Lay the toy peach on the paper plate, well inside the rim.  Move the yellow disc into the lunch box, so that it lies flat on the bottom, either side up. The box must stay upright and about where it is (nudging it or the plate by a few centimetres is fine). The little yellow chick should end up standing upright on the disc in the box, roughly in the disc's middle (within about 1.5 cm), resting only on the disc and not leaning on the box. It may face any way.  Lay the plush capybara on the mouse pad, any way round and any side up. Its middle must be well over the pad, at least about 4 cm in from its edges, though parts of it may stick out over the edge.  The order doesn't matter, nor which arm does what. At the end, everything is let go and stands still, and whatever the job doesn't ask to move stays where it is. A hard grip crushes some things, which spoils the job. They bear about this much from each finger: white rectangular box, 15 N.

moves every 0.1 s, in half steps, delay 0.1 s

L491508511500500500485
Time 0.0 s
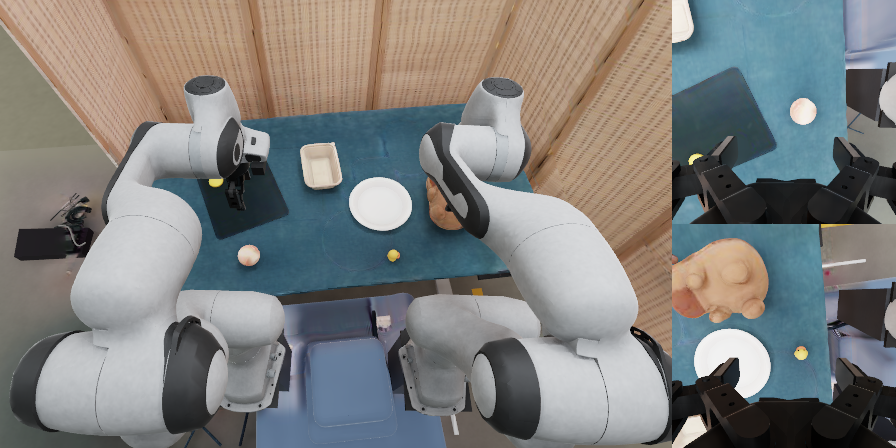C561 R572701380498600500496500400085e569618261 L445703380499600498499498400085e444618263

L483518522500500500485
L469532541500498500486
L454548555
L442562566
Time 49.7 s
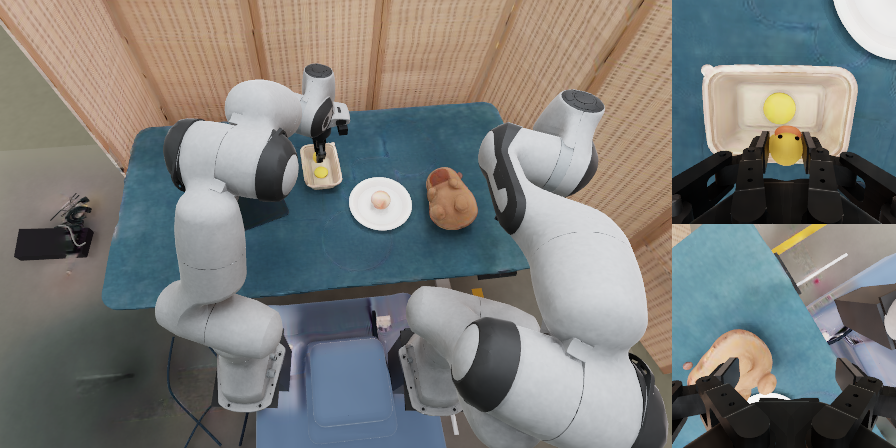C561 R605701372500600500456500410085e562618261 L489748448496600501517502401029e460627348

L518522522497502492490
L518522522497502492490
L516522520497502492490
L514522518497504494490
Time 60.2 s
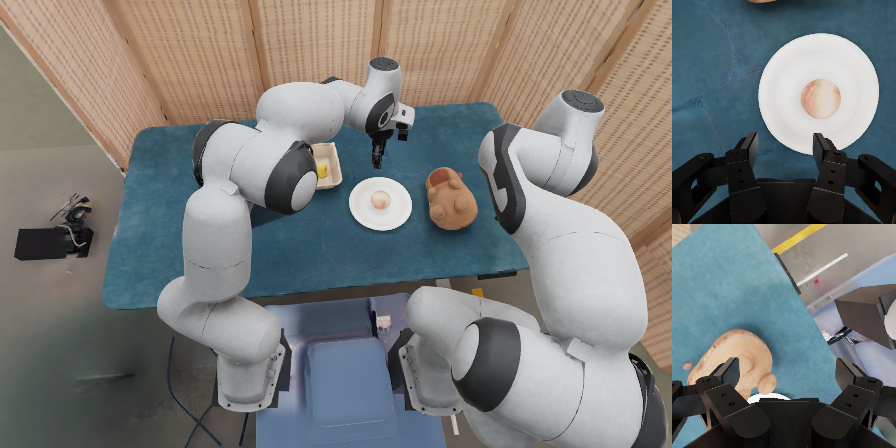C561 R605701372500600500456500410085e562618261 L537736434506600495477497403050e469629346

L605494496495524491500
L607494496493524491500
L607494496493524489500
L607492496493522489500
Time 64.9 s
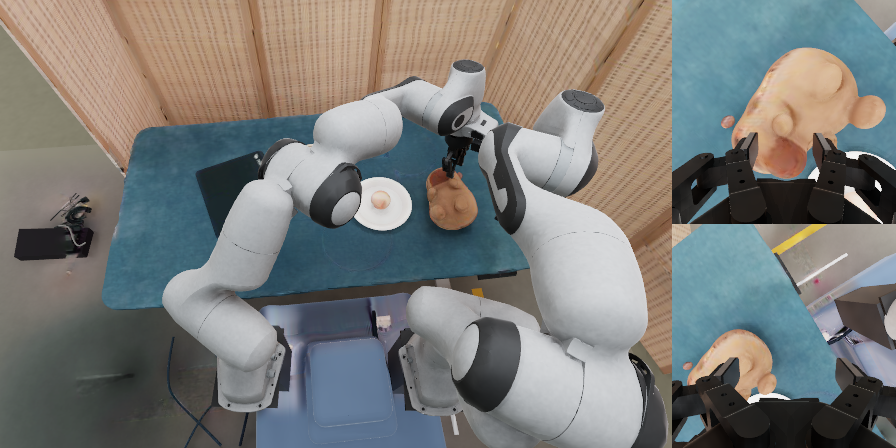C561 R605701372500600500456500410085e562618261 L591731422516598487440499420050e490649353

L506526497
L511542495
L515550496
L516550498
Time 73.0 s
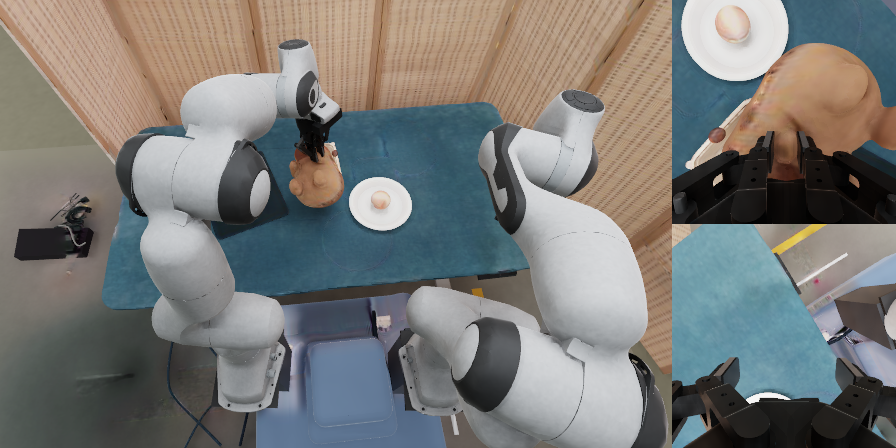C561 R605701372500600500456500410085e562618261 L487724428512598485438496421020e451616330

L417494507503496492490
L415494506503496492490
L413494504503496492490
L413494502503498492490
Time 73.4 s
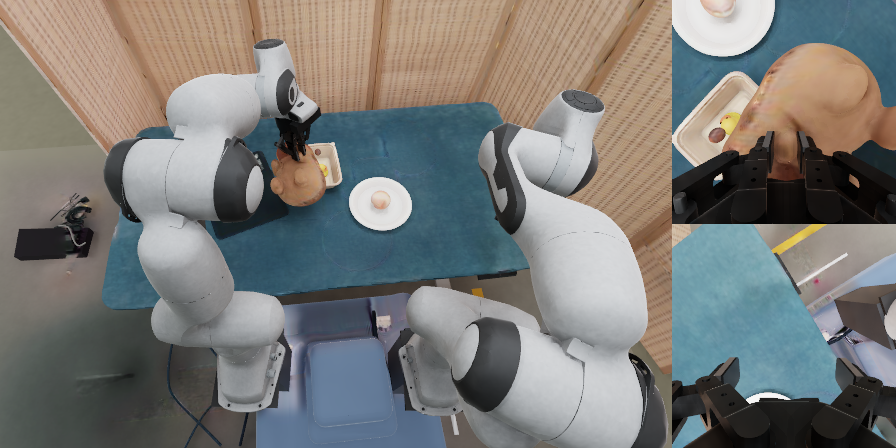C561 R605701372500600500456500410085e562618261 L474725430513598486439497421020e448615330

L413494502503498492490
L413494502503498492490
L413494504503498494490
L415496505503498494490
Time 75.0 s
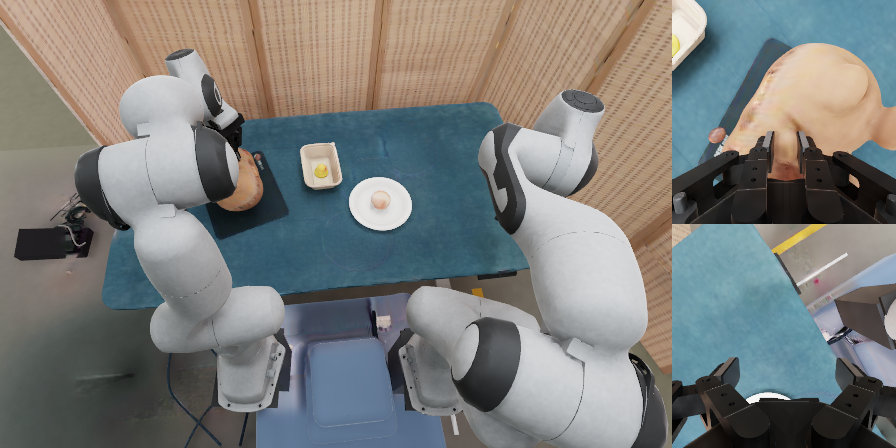C561 R605701372500600500456500410085e562618261 L425732429516598485439498421020e438617333

L478536532
L484532530
L488532531
L489530529
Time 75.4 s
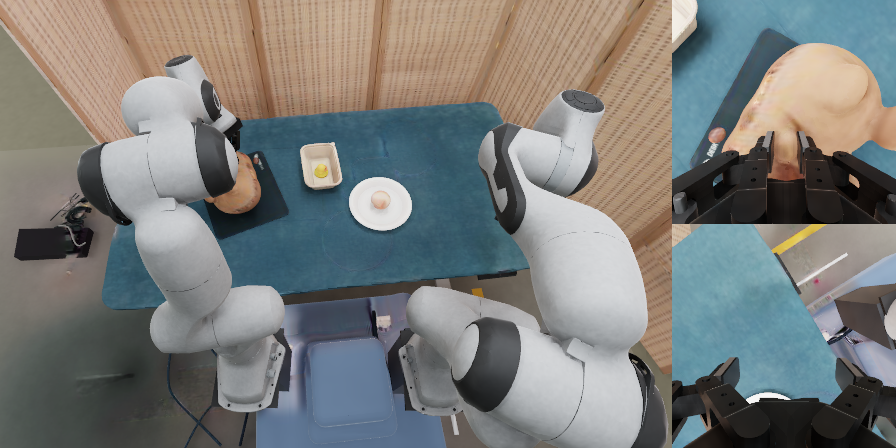C561 R605701372500600500456500410085e562618261 L423737430516598485439498421020e437618336

L489524527
L491524527
L491524525
L491526525506498499490
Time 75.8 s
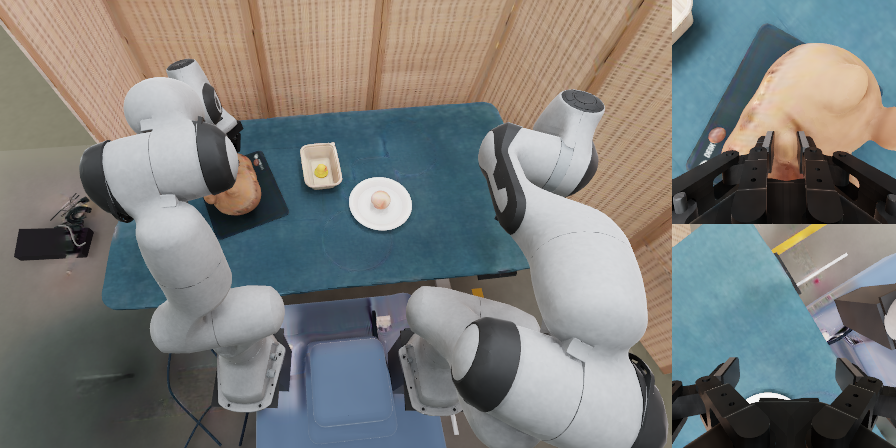C561 R605701372500600500456500410085e562618261 L423739430516598485439497421020e437619338

L491526525506498499490
L491522523
L494516521
L494512521
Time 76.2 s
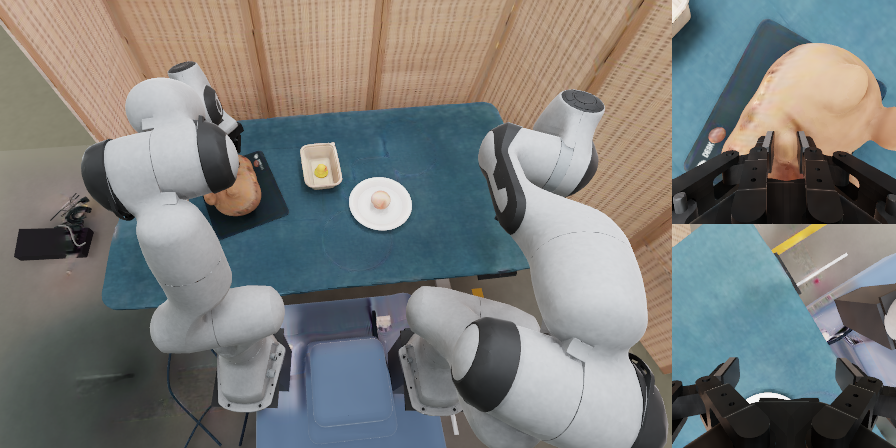C561 R605701372500600500456500410085e562618261 L422742431515598485439497421020e437620339

L494508521
L494508521
L496508518
L498506514
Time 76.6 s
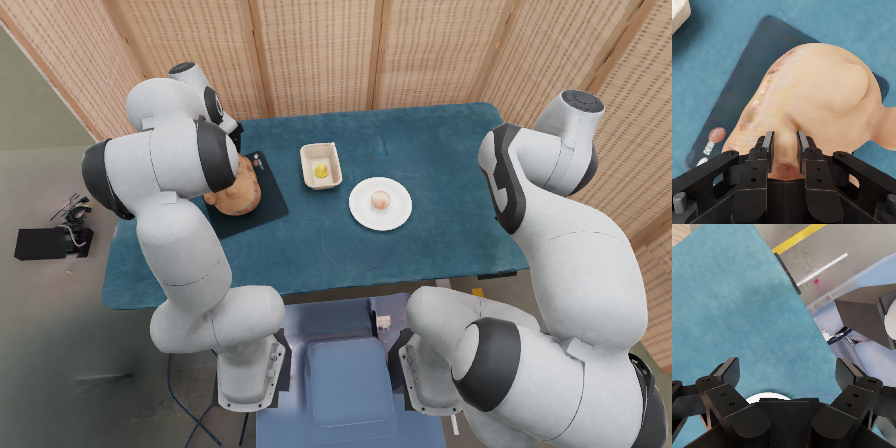C561 R605701372500600500456500410085e562618261 L422742432515598487439498421020e437620340

L501504512
L501500508
L501498506
L502498502
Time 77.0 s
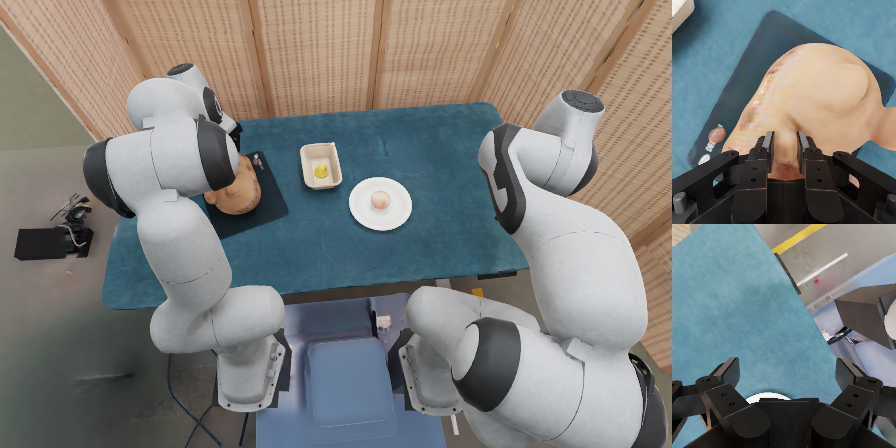C561 R605701372500600500456500410085e562618261 L421743433516598488439500420020e436621341

hold
hold
hold
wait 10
L500498498500500500530
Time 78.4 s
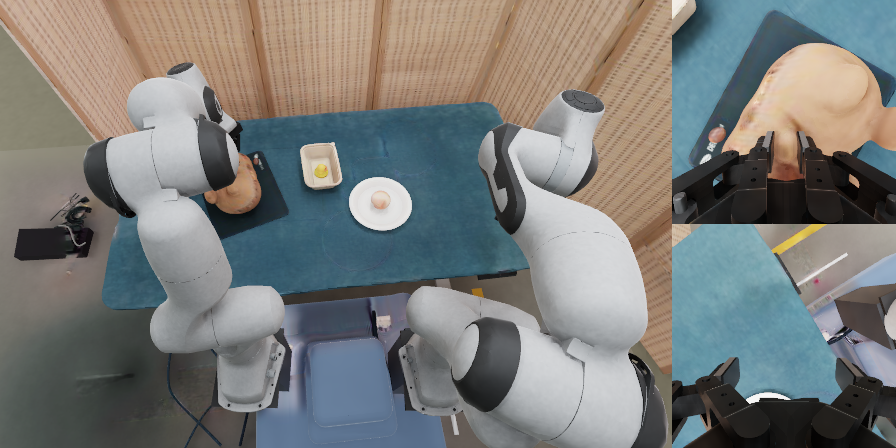C561 R605701372500600500456500410085e562618261 L422743434516598488439500420020e436621341

L500498500500500500530
L500498500500500500530
L500498500500500500521
L500498500500500500508
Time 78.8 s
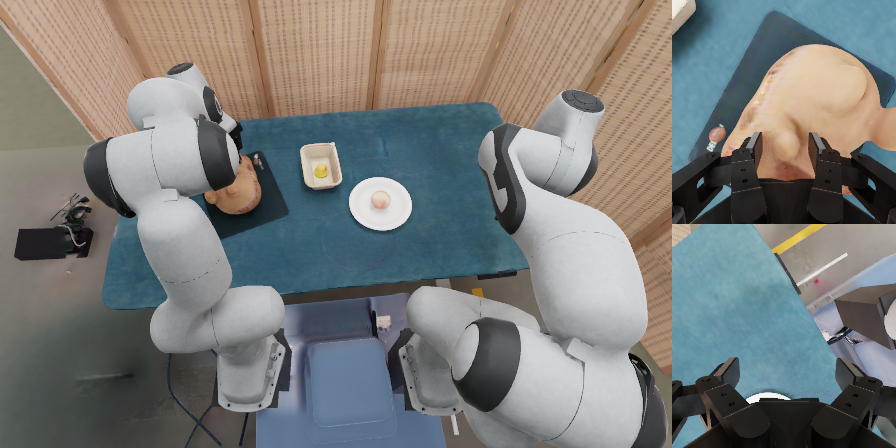C561 R605701372500600500456500410085e562618261 L422743433516598488439500420046e436621341

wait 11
L500488498
L500474498
L500450498
L500430500
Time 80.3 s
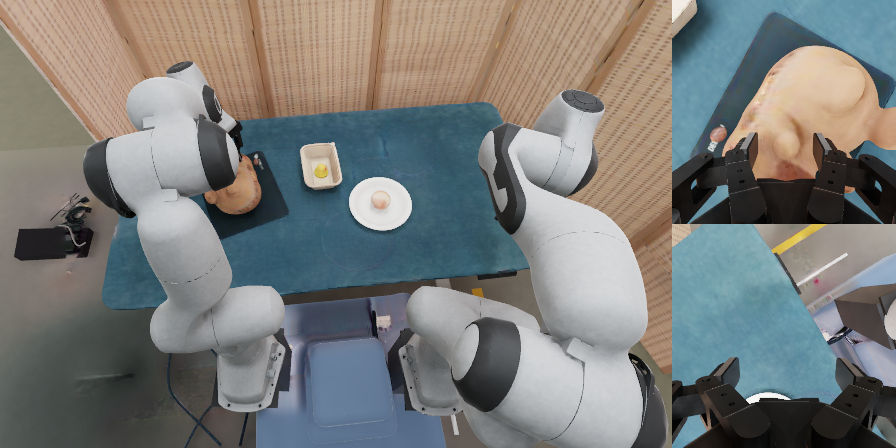C561 R605701372500600500456500410085e562618261 L422742434517598487439500421050e436621340

L500406498
L498392498
L496394498
L496402496
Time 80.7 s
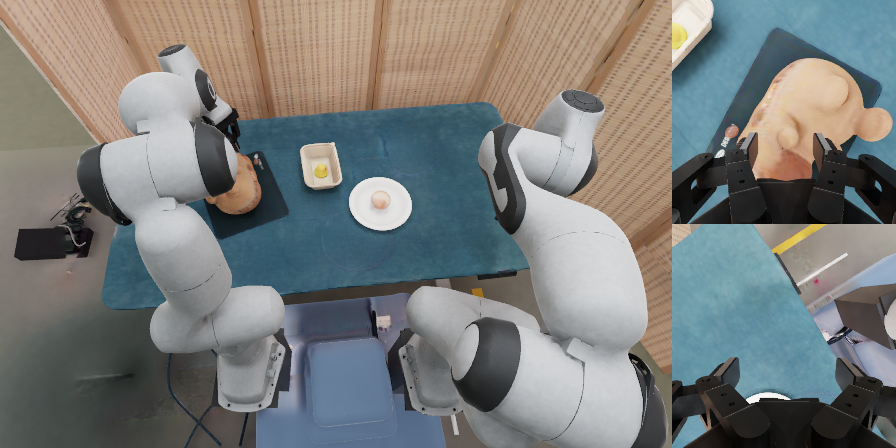C561 R605701372500600500456500410085e562618261 L422729434518598487438501421050e437618335

L494426495499496506500
L494446497497496506500
L492472497497496506500
L490492497497496508500
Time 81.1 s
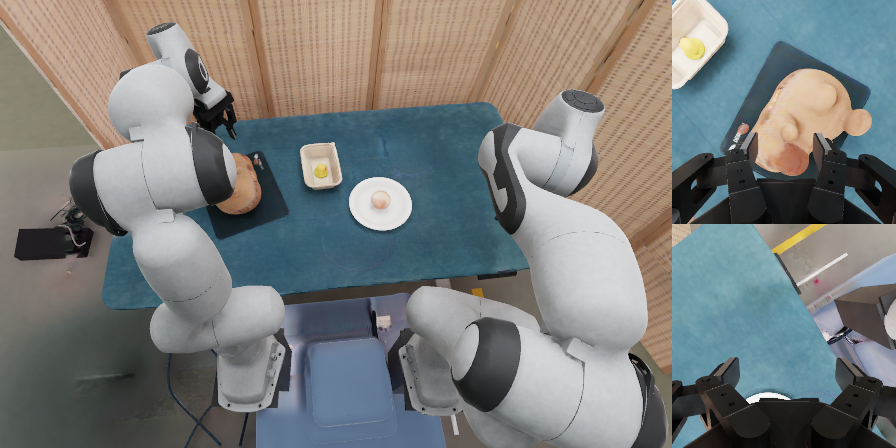C561 R605701372500600500456500410085e562618261 L423716434519598488438503421050e438616330

L490502497497496508500
L490506497497496508500
L490506497497496508500
L490506497497496508500
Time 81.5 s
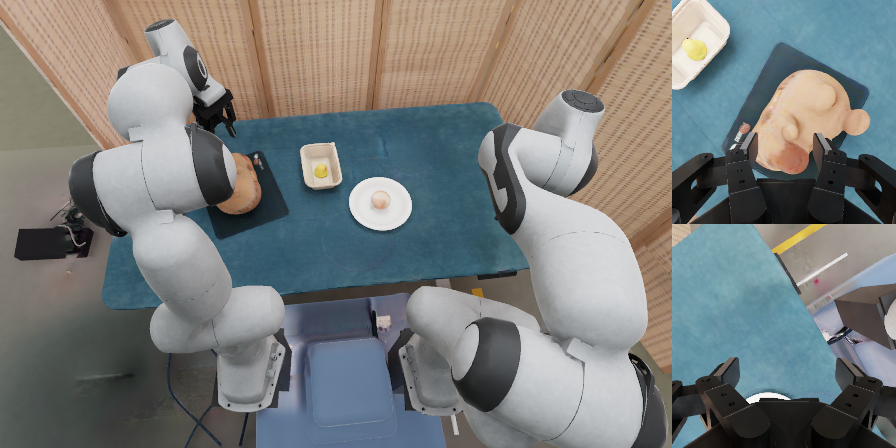C561 R605701372500600500456500410085e562618261 L423715434519598488439503421050e438616330

L490506497497498508500
L494506497
L496504500
L498504500
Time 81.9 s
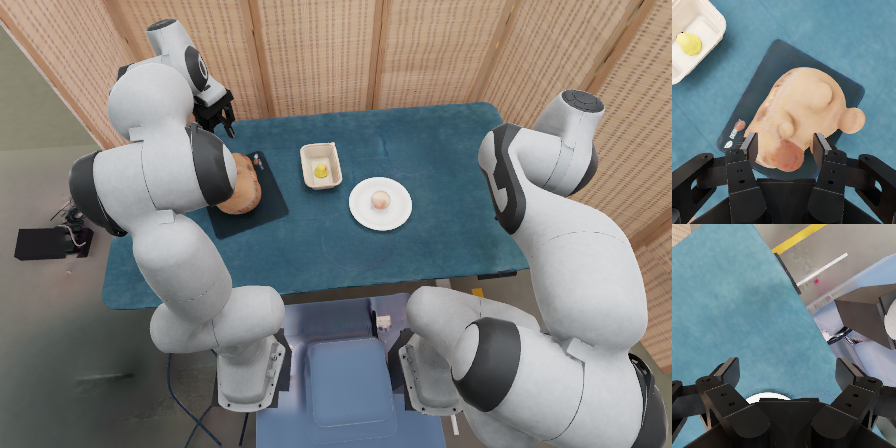C561 R605701372500600500456500410085e562618261 L422715433516598488440500420050e438616330

hold
hold
hold
hold
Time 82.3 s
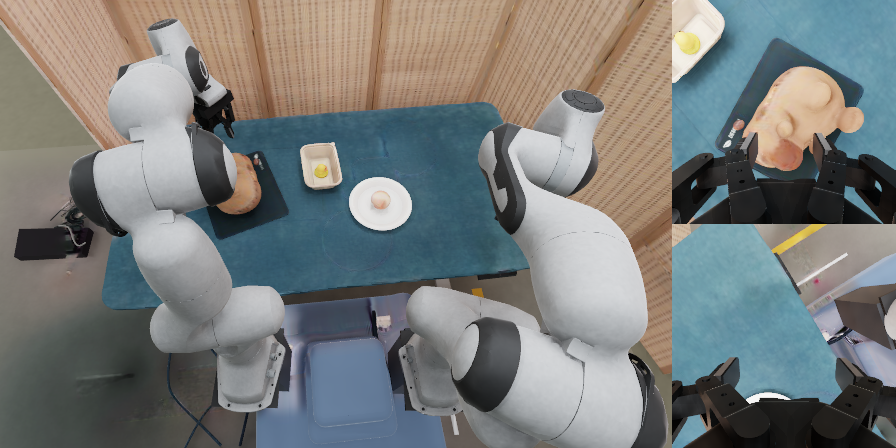C561 R605701372500600500456500410085e562618261 L422715433516598487440499420050e438616330

hold
hold
hold
hold
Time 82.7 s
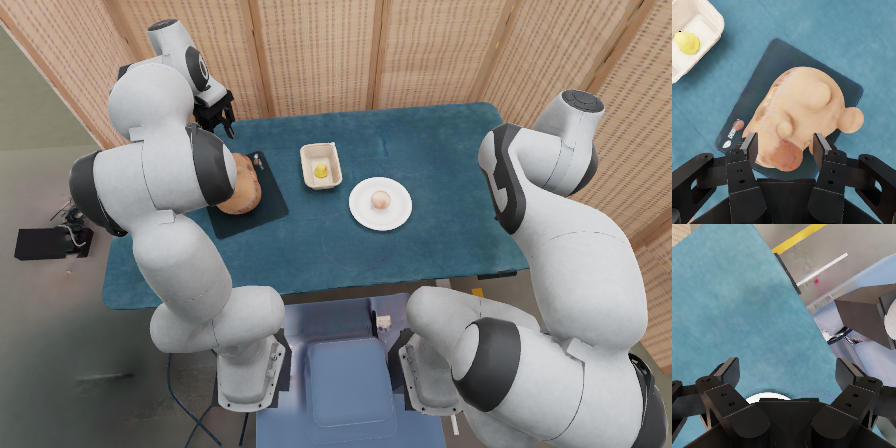C561 R605701372500600500456500410085e562618261 L422715433516598487440499420050e438616330

hold
hold
hold
hold
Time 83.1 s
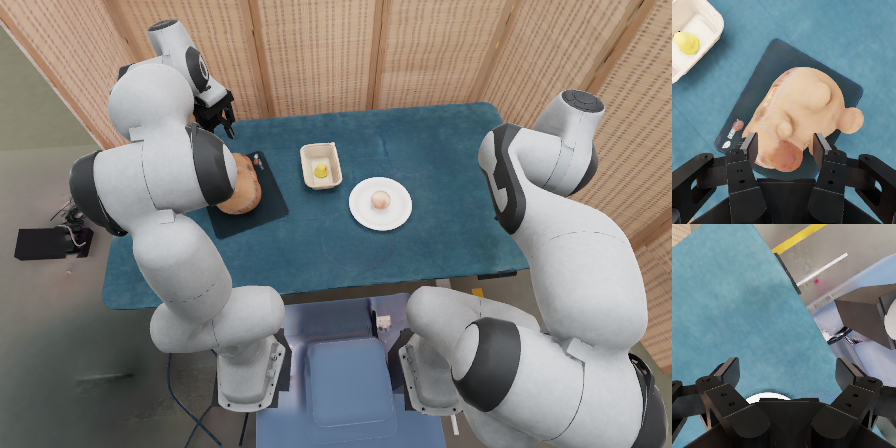C561 R605701372500600500456500410085e562618261 L422715433516598487440499420050e438616330

hold
hold
hold
hold
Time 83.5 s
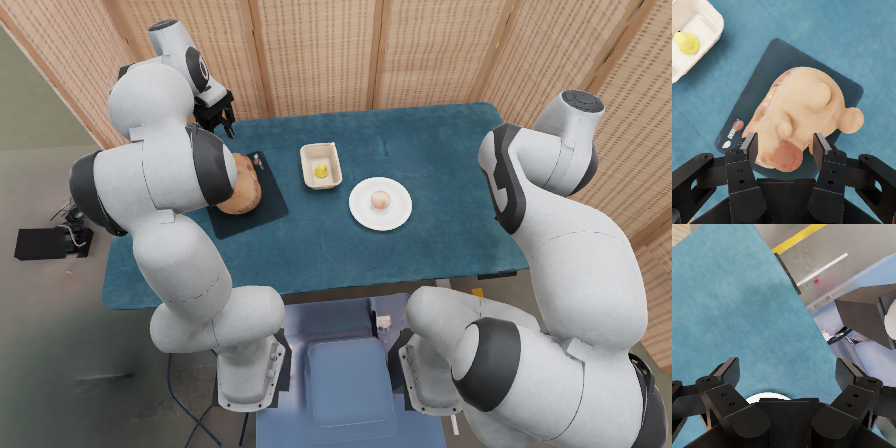C561 R605701372500600500456500410085e562618261 L422715433516598487440499420050e438616330

done
